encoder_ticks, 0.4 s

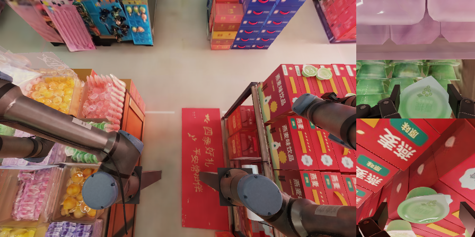R joints -125 -102 -130 -9 82 192, 356 -709 358, 32 -38 -87, 76 65 0, 87. L joints -21 -135 -122 -14 90 -23, 303 667 85, 0 -1 -100, 100 1 0, 61. Camera 74 -6 1017, 32 2 -95, 2 -100 -2
630,891,570,1941,2984,4236,87,1806,514,665,1890,3074,1792,61

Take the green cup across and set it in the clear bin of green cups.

631,871,564,1967,2983,4236,87,1805,483,673,1914,3074,1791,46
